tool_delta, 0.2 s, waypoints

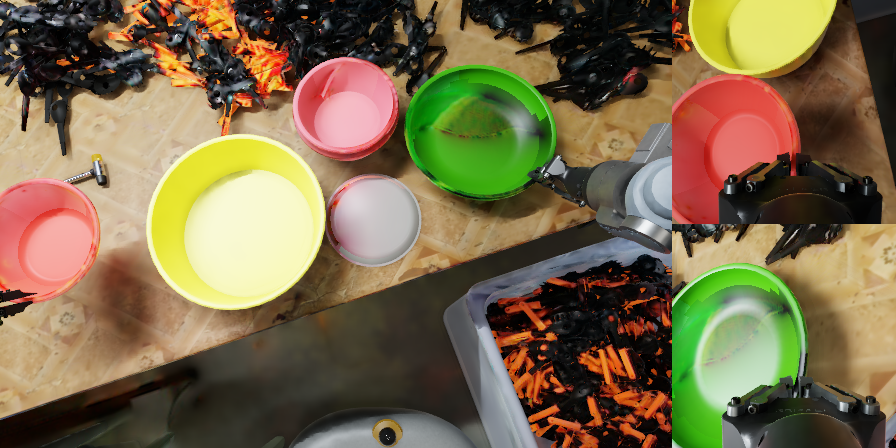R 279 809 292, -22 88 42, 79 42 -46, 7. L -492 678 76, 21 93 31, 16 28 -95, 7. Camera 865, -7 96 25, 100 7 0

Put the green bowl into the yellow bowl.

R522506456500501500493 L500500500500500500493
